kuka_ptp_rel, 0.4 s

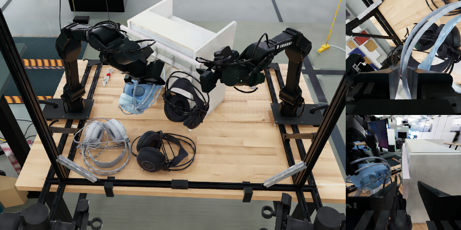R joints 44 103 105 -64 75 60, -130 -71 368, 60 76 -27, 79 -62 1, 40. L joints -40 103 119 -68 -35 -87, -201 67 356, 13 -75 -64, 56 59 -58, 8. Camera -1018 0 1042, 70 2 -71, 3 -100 0

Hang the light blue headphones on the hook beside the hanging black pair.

R: PTP_REL {A1 -2.26, A2 -2.19, A3 -4.84, A4 10.35, A5 -1.19, A6 -8.37}
R: GRIP(16.7)
L: PTP_REL {A1 -1.16, A2 -1.89, A3 -5.39, A4 3.84, A5 -3.65, A6 4.57}
L: GRIP(0.0)
